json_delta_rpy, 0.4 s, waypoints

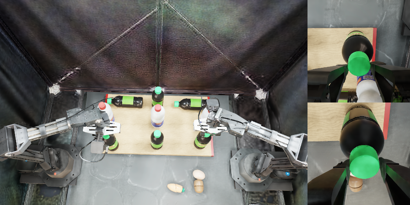R 117 -223 201, 0 0 -100, 0 -100 0, 31. L 110 225 199, -1 3 -100, 1 100 3, 30. Camera -212 6 1238, 42 1 -91, 2 -100 0

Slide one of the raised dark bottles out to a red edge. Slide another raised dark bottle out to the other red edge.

{"right": {"position": {"x": -2.0, "y": -26.7, "z": -0.9}, "rotation": {"roll": 0.3, "pitch": 0.1, "yaw": 0.2}, "grip": 0.00}, "left": {"position": {"x": 3.2, "y": 25.6, "z": 0.6}, "rotation": {"roll": 0.7, "pitch": 0.0, "yaw": 0.5}, "grip": 0.00}}
